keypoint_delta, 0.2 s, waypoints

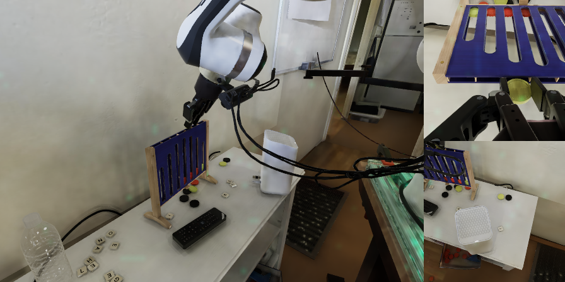R -62 247 675, -41 87 27, -52 1 -85, 31. Camera 515, 0 42 91, 100 0 0

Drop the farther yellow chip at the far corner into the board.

R498506503481500470514499523
